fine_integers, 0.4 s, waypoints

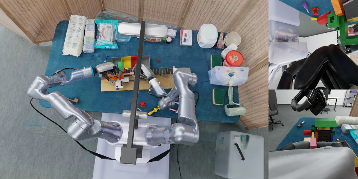R 376 42 169, -11 96 -26, 99 12 0, 14, tips -10 102 112, -23 123 133, -28 81 85, -45 82 78, -63 85 73. L 312 124 227, -56 -75 -34, 78 -62 8, 13, tips -6 94 115, 14 113 144, 16 84 79, 34 89 74, 51 87 66. Camera -70 -10 1304, 29 3 -96, 9 -100 0
37564,4156,16916,-12975,-14613,-10004,1358,-968,10221,11216,-2324,12310,13267,-2813,8145,8514,-4509,8250,7774,-6314,8526,7255,31204,12384,22717,20027,9066,-13448,1347,-577,9441,11486,1440,11322,14367,1627,8393,7922,3414,8947,7373,5139,8747,6631

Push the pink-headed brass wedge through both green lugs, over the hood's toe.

37591,4145,16928,-12976,-14622,-9993,0,-976,10209,11243,-2324,12312,13267,-2812,8145,8513,-4509,8250,7773,-6314,8526,7255,33140,11739,22422,23187,7478,-11255,1086,-576,9440,11490,1440,11340,14375,1625,8396,7916,3414,8947,7373,5137,8749,6626
